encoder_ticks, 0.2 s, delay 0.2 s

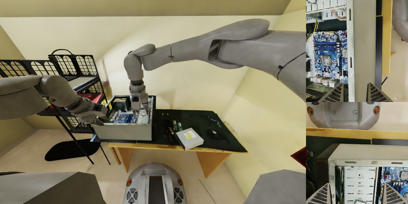R joints 38 -9 -104 -91 5 9 77, 332 97 292, 19 -1 -98, 1 100 0, 79. L joints 148 83 -77 -143 2 44 -65, 276 333 271, 44 -2 -90, -90 4 -44, 34. Base. Camera -116 23 676, 84 -1 -55, -1 -100 0
2480,1945,859,1017,2104,2152,2922,79,3732,2997,1170,419,2074,2550,1309,34,0,0,2048

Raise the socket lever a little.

2480,1945,859,1017,2104,2152,2922,81,3732,2997,1171,419,2073,2550,1309,35,20,-3,2051
